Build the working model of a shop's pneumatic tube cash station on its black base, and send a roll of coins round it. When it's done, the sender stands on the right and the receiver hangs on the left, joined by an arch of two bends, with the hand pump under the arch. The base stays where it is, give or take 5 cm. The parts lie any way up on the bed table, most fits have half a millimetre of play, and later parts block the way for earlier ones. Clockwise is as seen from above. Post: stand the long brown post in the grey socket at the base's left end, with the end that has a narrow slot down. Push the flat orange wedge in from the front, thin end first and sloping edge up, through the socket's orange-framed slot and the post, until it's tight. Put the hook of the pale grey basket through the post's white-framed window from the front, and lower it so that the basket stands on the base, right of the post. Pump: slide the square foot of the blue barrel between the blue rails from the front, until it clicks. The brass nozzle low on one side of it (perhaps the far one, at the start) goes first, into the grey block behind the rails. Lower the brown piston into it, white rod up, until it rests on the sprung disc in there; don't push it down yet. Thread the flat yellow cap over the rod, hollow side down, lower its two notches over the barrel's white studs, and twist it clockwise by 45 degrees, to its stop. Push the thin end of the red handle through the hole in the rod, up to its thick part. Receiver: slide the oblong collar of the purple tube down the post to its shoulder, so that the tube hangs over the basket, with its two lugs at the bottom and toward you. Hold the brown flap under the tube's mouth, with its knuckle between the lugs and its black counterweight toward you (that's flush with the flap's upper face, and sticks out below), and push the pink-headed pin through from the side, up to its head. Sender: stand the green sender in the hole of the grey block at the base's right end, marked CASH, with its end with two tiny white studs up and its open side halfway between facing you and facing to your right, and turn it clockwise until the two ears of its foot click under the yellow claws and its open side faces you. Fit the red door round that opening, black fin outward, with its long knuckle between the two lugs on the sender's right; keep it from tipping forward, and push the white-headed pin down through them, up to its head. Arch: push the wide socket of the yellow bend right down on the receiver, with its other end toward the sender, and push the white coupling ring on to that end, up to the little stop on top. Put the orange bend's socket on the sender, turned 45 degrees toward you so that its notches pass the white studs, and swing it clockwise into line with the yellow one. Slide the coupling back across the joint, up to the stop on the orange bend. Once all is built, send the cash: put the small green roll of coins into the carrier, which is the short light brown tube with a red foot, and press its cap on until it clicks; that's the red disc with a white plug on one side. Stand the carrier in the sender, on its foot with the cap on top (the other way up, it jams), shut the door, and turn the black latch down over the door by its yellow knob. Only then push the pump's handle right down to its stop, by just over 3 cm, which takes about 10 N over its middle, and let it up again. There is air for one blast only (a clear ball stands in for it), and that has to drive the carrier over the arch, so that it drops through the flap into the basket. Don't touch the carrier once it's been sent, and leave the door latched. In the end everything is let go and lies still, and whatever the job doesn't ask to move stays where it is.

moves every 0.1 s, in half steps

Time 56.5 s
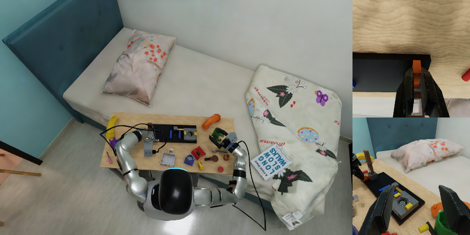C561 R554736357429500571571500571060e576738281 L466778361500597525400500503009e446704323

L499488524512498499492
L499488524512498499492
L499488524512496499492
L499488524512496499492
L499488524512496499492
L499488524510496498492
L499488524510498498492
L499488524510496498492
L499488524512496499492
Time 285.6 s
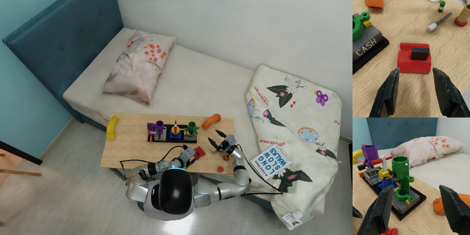C561 R554743357429500571571501571062e577723287 L531771336567551554562501422044e456750303

L509492491
L509494491
L516498495
L521502502
L524506505501504498500
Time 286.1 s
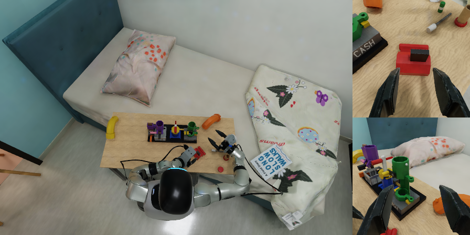C561 R554743357429500571571501571062e577723287 L533772336567551554562500422044e457750304

L525506508
L523506507
L524504505
L522504504
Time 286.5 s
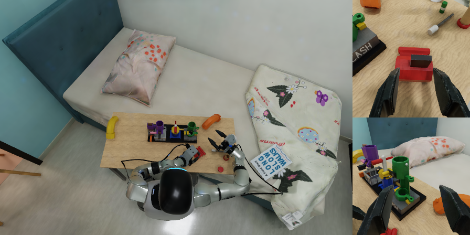C561 R554743357429500571571501571062e577723287 L535774339567551554562500422044e459750305

L522502504
L521502504
L521502504
L521502504
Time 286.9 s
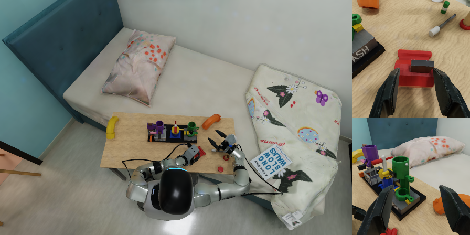C561 R554743357429500571571501571062e577723287 L537776340567551554562500422044e462749305

L523502503504506497500
L518498500504506497460
L513494496503504499460
L512492495503504499471
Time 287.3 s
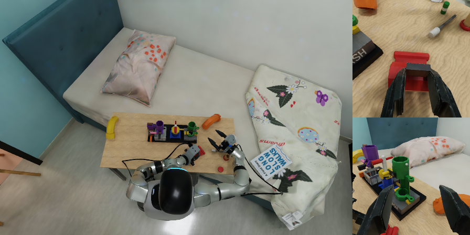C561 R554743357429500571571501571062e577723287 L539777341568551553562500421027e463749306

L510492494503504499473
L510492494501504498473
L510492494501504498473
L510492494
L510492494
L510492494
L510492494
L510492494
L510492494
L507494495
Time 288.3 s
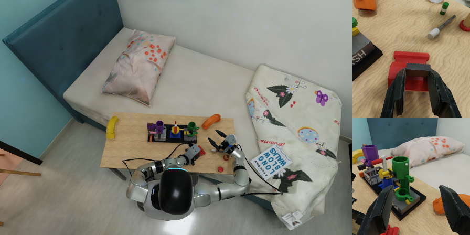C561 R554743357429500571571501571062e577723287 L539776341568551553561500421027e463749306

L507494495
L506496496
L504496497
L504498497
L504498497
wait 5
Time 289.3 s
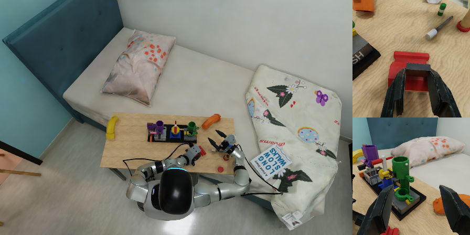C561 R554743357429500571571501571062e577723287 L540776340569550552560500420027e464749306

hold
L499474497
L498448495
L506416479504514496490
L512402462507526495490
